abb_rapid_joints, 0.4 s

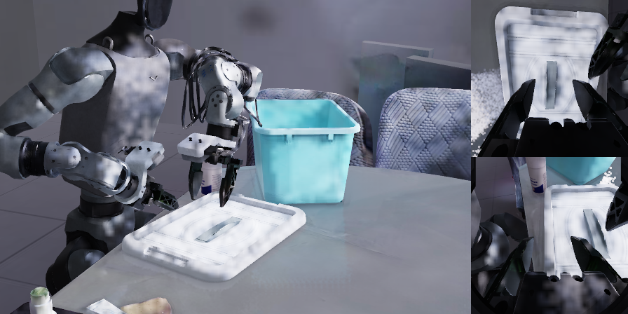R joints 23 -35 4 -45 -2 15 64, 106 -70 55, 17 80 -57, 98 -22 -2, 55. L joints -96 15 -67 -3 -52 83 -31, 204 -76 82, -9 -28 -96, -98 17 4, 55. Camera 612 -935 451, -36 88 -30, 92 38 0
T_ROB_R: MoveAbsJ [22.6,-35.0,3.6,-45.2,-1.6,14.8,63.6], vmax, fine, tool0;
T_ROB_R: g_MoveTo 55.0;
T_ROB_L: MoveAbsJ [-95.6,14.9,-67.0,-3.3,-52.3,82.9,-31.4], vmax, fine, tool0;
T_ROB_L: g_MoveTo 55.1;

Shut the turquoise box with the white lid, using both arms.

T_ROB_R: MoveAbsJ [22.6,-34.5,6.0,-44.1,-3.0,12.2,63.0], vmax, fine, tool0;
T_ROB_R: g_MoveTo 55.1;
T_ROB_L: MoveAbsJ [-99.8,7.0,-76.8,5.0,-54.7,81.6,-27.4], vmax, fine, tool0;
T_ROB_L: g_MoveTo 54.6;
